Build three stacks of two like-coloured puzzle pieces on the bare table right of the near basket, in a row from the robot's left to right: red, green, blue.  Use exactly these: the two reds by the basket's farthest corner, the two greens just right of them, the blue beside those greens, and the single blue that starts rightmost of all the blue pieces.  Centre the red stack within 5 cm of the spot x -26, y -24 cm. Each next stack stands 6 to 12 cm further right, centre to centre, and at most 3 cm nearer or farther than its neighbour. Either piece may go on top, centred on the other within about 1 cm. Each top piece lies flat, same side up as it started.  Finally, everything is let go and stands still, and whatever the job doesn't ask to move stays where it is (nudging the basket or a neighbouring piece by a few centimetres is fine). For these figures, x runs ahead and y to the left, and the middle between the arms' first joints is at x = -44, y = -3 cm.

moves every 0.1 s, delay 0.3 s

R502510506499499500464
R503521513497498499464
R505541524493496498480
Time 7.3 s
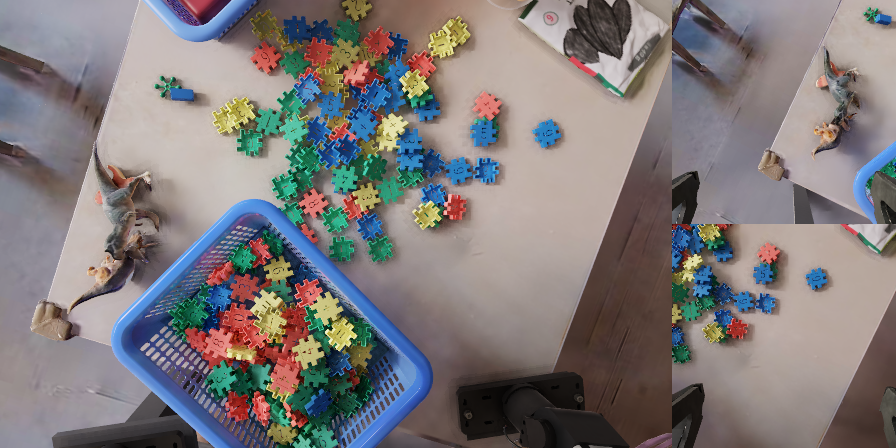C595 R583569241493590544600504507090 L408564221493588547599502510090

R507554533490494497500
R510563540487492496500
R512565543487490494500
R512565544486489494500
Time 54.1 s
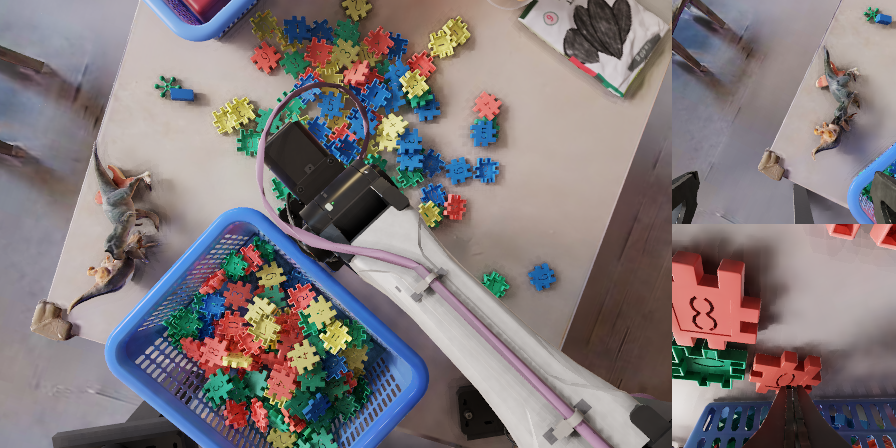C595 R496636236475593474568498427000 L408564221493588547599502510090

R499502499
hold
hold
hold
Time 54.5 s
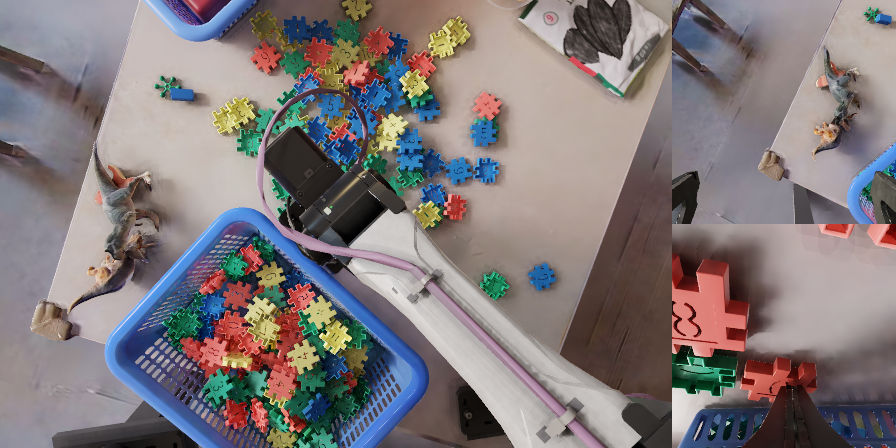C595 R496638235475593473568497427000 L408564221493588547599502510090

hold
R501502500
R501503500
R501503499
R502502499
R506502498
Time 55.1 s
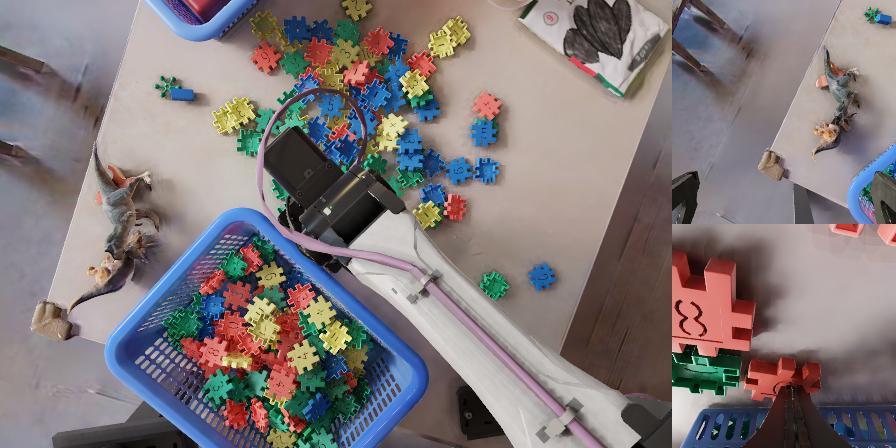C595 R496638235475593474569498427000 L408564221493588547599502510090

R511502496
R515502495
R519503493
R521503493
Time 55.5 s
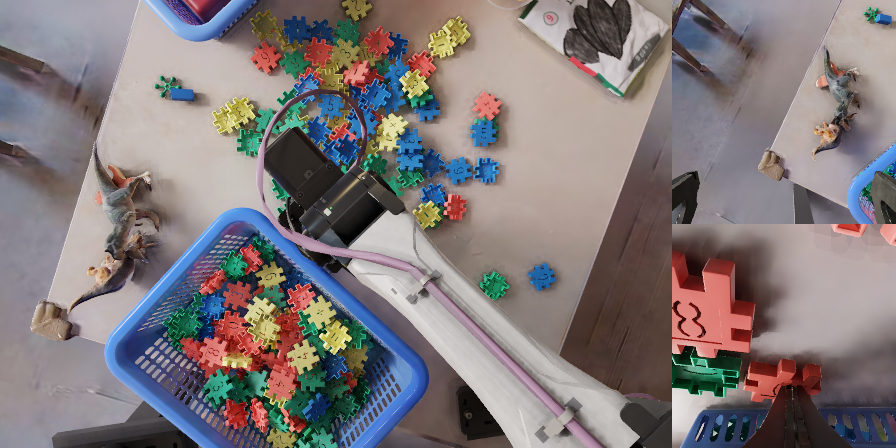C595 R496638235474593474569499427000 L408564221493588547599502510090

R521502494499499497500
R518498495498499496500
R516494497499499496500
R513492499499499496500
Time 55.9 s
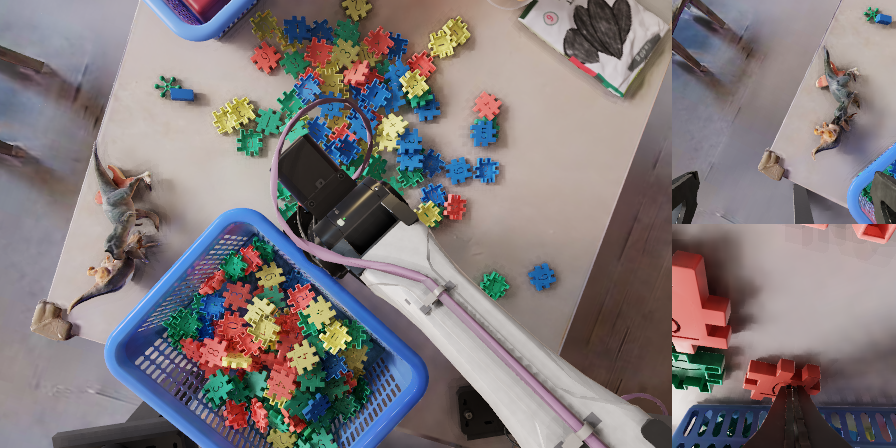C595 R497638233471592474569501427000 L408564221493588547599502510090

R510490500499500496500
R509490501499500496500
R508491503500500497500
R506491504
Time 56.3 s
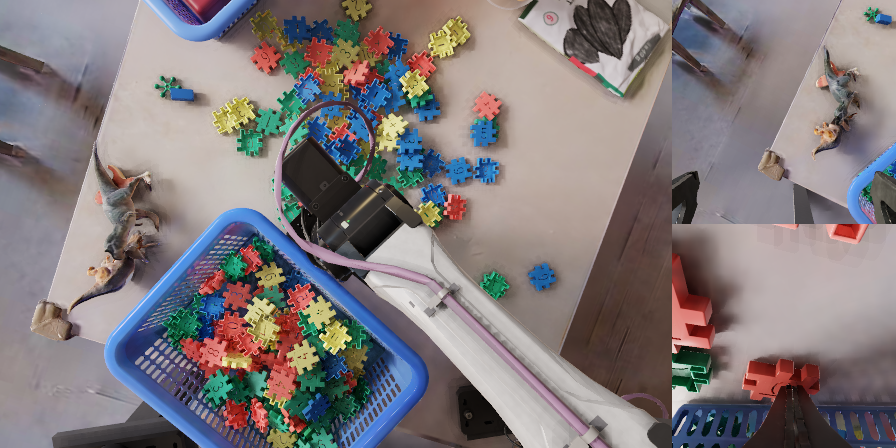C595 R498638232472592473569500428000 L408564221493588547599502510090

R504492505
R503492506
R503492506
R503492505
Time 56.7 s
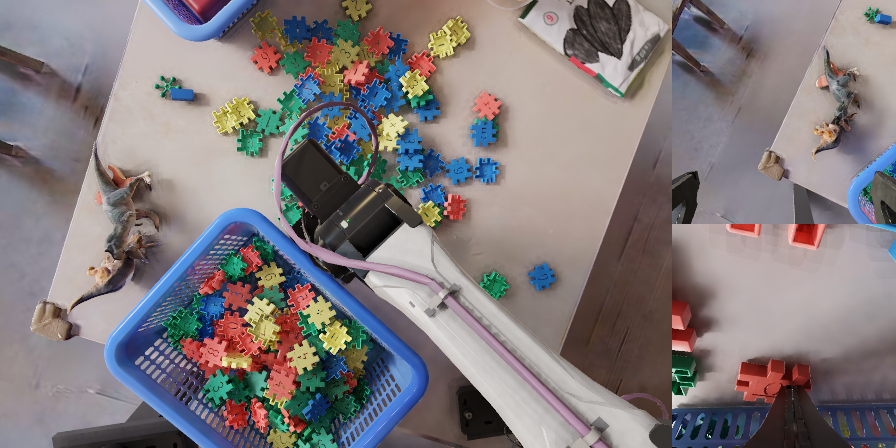C595 R500638231475592472569497428000 L408564221493588547599502510090

R502494504
R502495503
R500495502
R499495502
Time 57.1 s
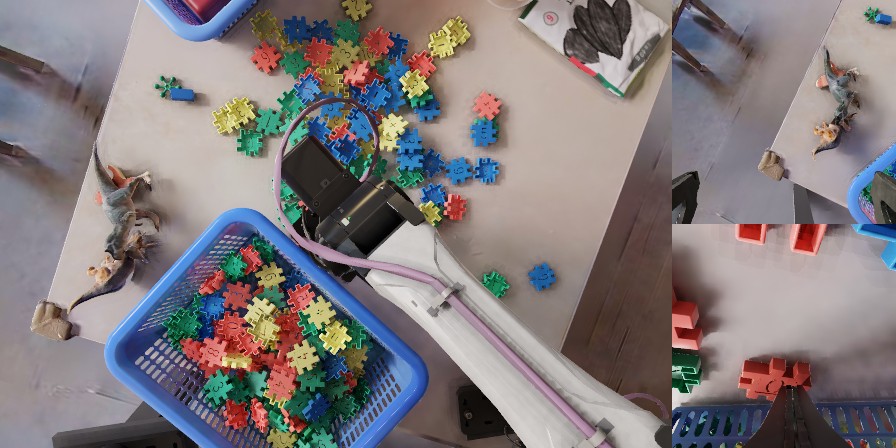C595 R501637232475593472569496428000 L408564221493588547599502510090

R498496501
R498496501
R498496501
R499498501
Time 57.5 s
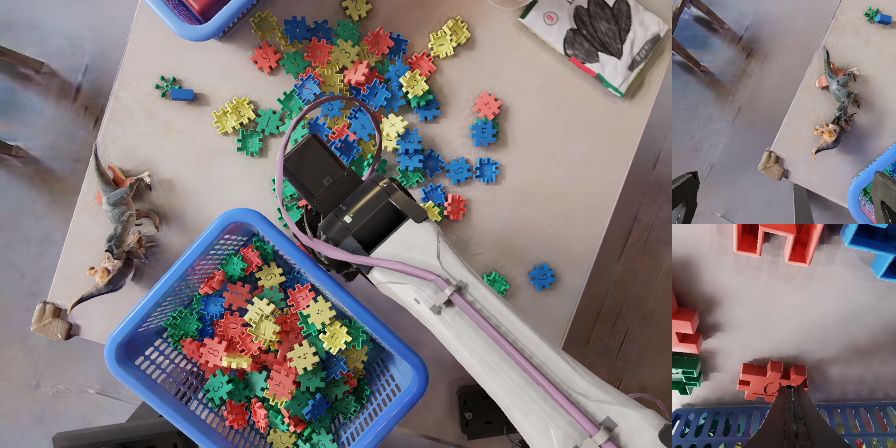C595 R501637232476593472569496428000 L408564221493588547599502510090

hold
hold
hold
R497501500500500500540
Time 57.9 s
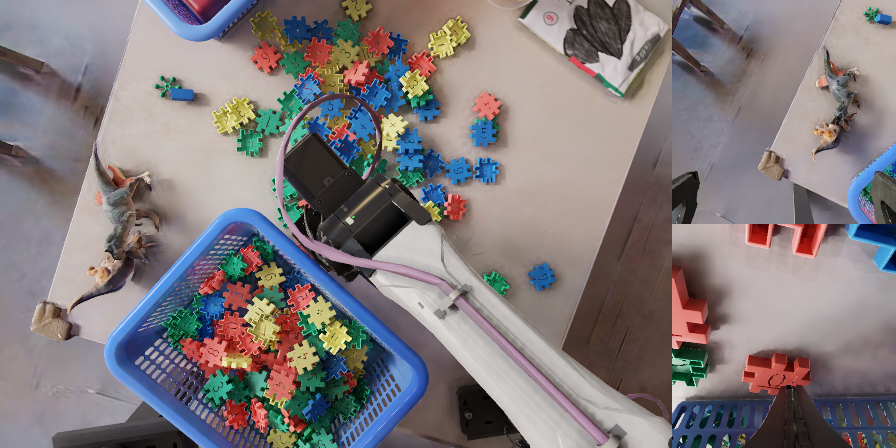C595 R501635232475593473569497428000 L408564221493588547599502510090

R495501501500500500540
R493501502501498499540
R492503501502496497516
R496506499501497496509
R499511495499497496500
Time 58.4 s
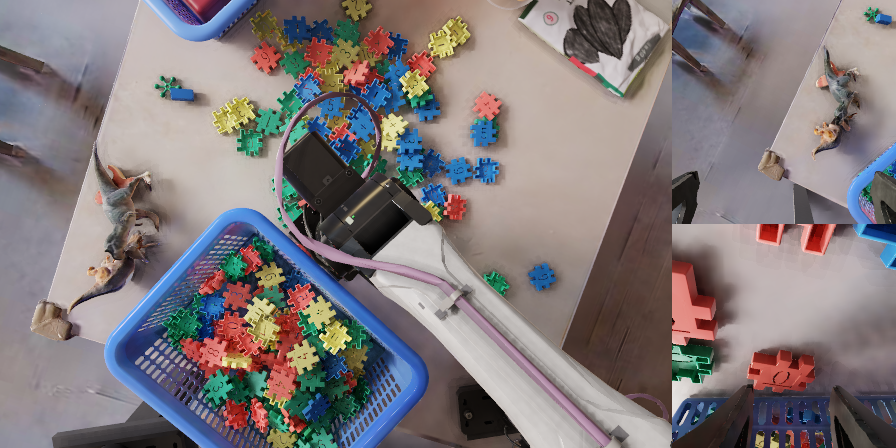C595 R500635233474593474569499428042 L408564221493588547599502510090

R502518491498498495500
R501522490497498496500
R500524490497499496500
R499526489497499497500
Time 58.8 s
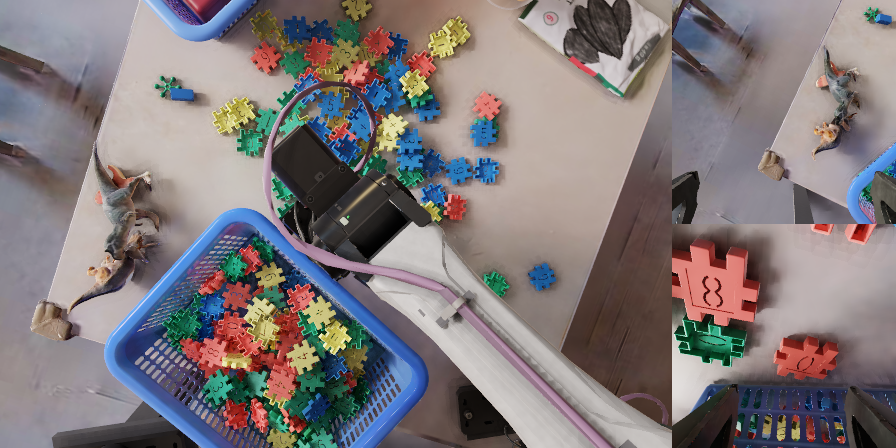C595 R498632235474594478570502429054 L408564221493588547599502510090

R499525489496499497500
R500524489496499497500
R500522490496499497500
R500521490496499497500
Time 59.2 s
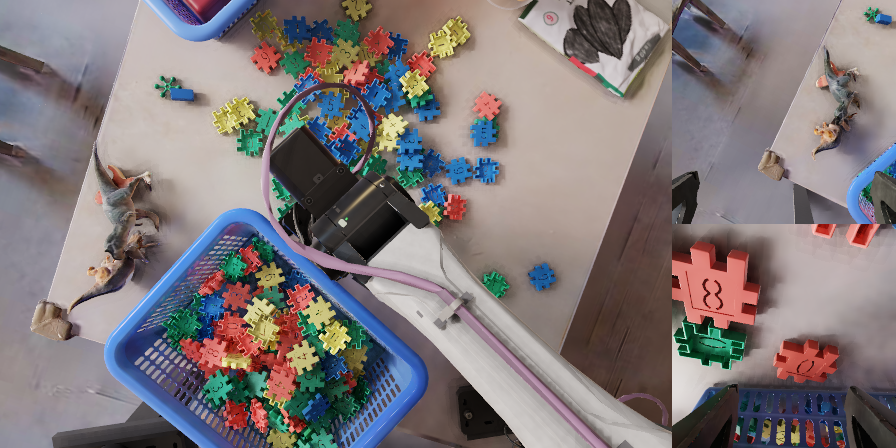C595 R498633235475594478571503429054 L408564221493588547599502510090

R500521490496499497500
R500521490496499497500
R500518491496499497500
R500510494498500498500
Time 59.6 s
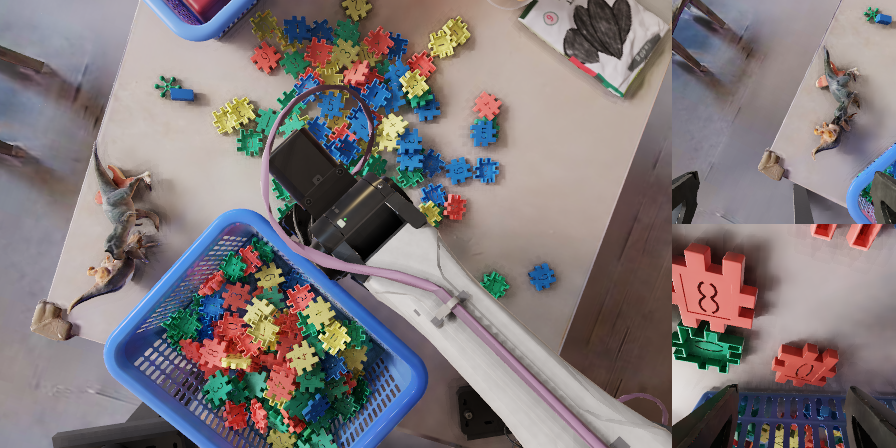C595 R498634235475594478571502429054 L408564221493588547599502510090

R500502499
R500498501
R500498501
R500498501
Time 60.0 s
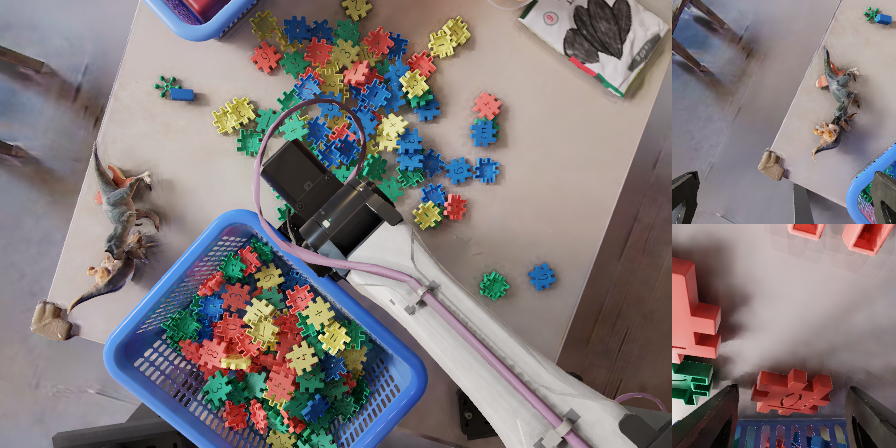C595 R498639232479594475572498430054 L408564221493588547599502510090

R500498501
R500498501
R500498501
R500498501
R500498501
R500498501
R500498501
R500498501
R500498501
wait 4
R500498500500500500476
R500498500500500500476
R500498500500500500486
R500498500500500500492
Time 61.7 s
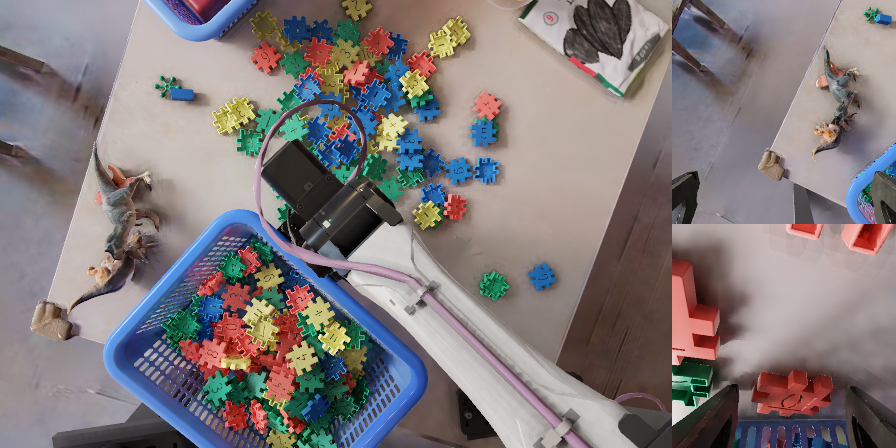C595 R498639232478594475571497430049 L408564221493588547599502510090

R500499500500500500492
R500499500500499500492
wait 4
R499495501
R499491501
R502478505
R506466508
R527459501
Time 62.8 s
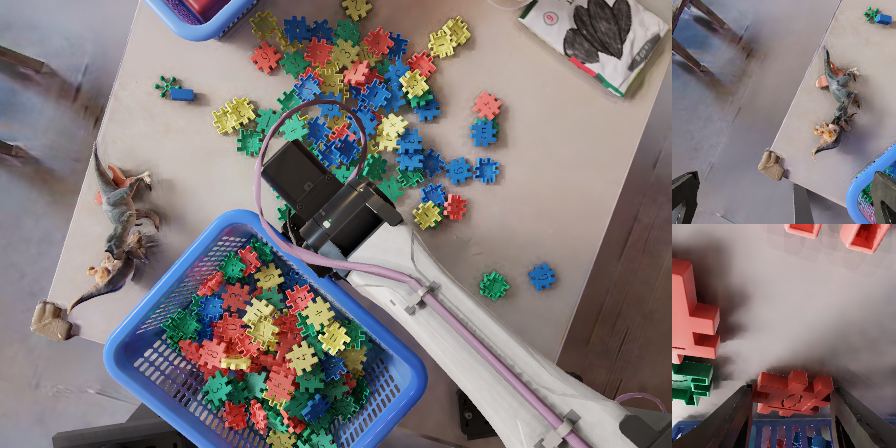C595 R498639232479594475571497430039 L408564221493588547599502510090

R548459493
R569475479
R578494469497499499490
R578509464497498498490
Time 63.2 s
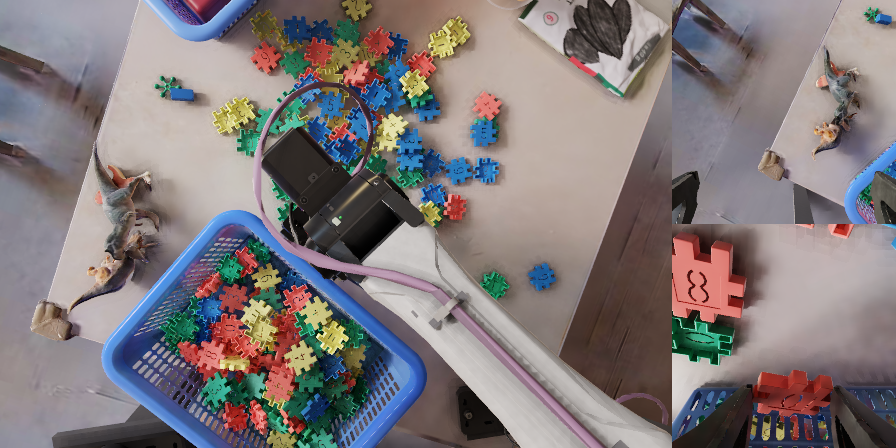C595 R503627234477594477571500430039 L408564221493588547599502510090

R574513466499497499490
R567512472501496501490
R564512476503496502490
R550520483503495501490
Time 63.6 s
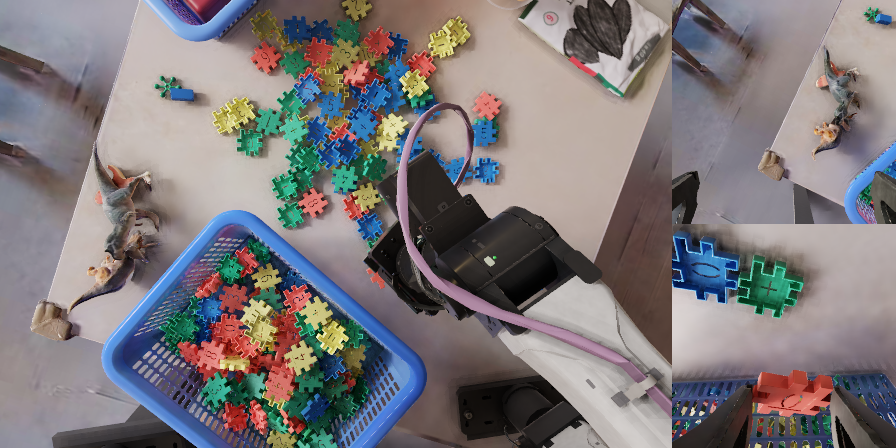C595 R527624224478594473569496428039 L408564221493588547599502510090

R538528487502495500490
R520531495502494500490
R510529500502495501490
R503525504503496501490
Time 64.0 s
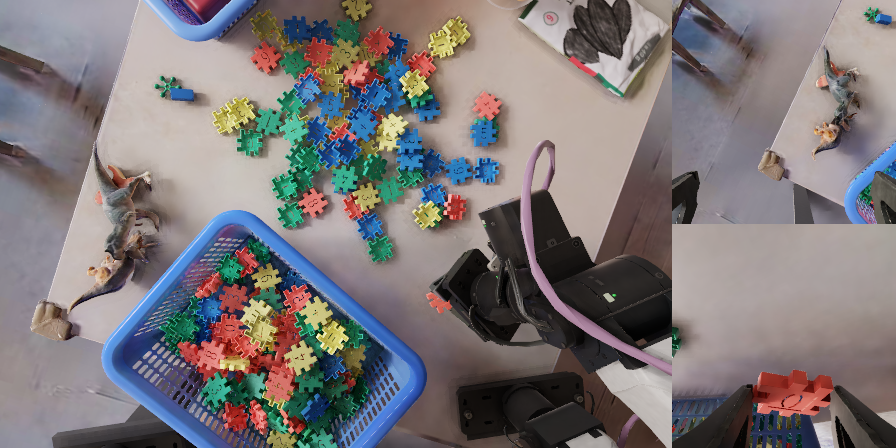C595 R547627215477594474568496427039 L408564221493588547599502510090

R502524504
R502521502
R502519501
R502515501
